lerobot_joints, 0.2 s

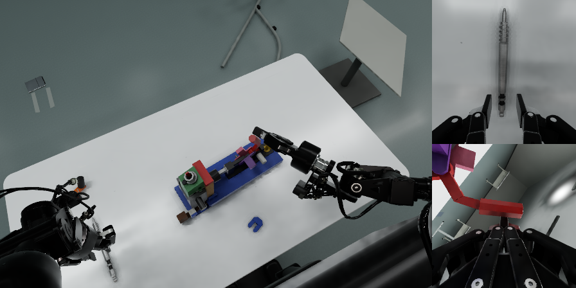R joints 12 -26 36 102 90 25 5, 416 -101 174, 88 47 -7, -23 55 80, 0. L joints -95 35 66 -63 32 -48 -7, 344 396 61, -9 0 -100, 7 -100 0, 37. Camera 136 167 847, 40 -20 -89, -45 -89 0
{"right_j1.pos": 11.7, "right_j2.pos": -26.1, "right_j3.pos": 36.3, "right_j4.pos": 102.1, "right_j5.pos": 90.1, "right_j6.pos": 24.8, "right_j7.pos": 5.5, "right_grip.pos": 0, "left_j1.pos": -95.3, "left_j2.pos": 34.6, "left_j3.pos": 65.7, "left_j4.pos": -63.4, "left_j5.pos": 32.0, "left_j6.pos": -47.6, "left_j7.pos": -6.6, "left_grip.pos": 42}

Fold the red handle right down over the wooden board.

{"right_j1.pos": 14.3, "right_j2.pos": -25.0, "right_j3.pos": 33.8, "right_j4.pos": 101.8, "right_j5.pos": 84.6, "right_j6.pos": 24.1, "right_j7.pos": 9.6, "right_grip.pos": 0, "left_j1.pos": -95.3, "left_j2.pos": 34.6, "left_j3.pos": 65.7, "left_j4.pos": -63.4, "left_j5.pos": 32.0, "left_j6.pos": -47.6, "left_j7.pos": -6.6, "left_grip.pos": 41}
